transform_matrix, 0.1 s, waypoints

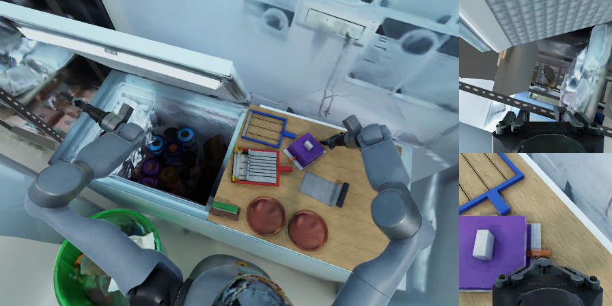R 732 -169 44, 27 38 -89, 81 -59 0, 0. L 461 827 291, 19 97 13, 27 7 -96, 38. Camera 104 57 1068, 39 14 -91, 33 -95 0
right matrix: 0.523 0.808 0.271 0.732 0.714 -0.589 0.378 -0.169 0.465 -0.004 -0.885 0.044; gripper: 0.000
left matrix: 0.942 0.275 0.192 0.461 -0.219 0.072 0.973 0.827 0.254 -0.959 0.128 0.291; gripper: 0.038

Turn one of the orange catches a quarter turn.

right matrix: 0.519 0.811 0.271 0.743 0.718 -0.586 0.376 -0.163 0.463 -0.001 -0.886 0.040; gripper: 0.001
left matrix: 0.963 0.120 0.240 0.452 -0.257 0.162 0.953 0.823 0.076 -0.979 0.187 0.341; gripper: 0.031
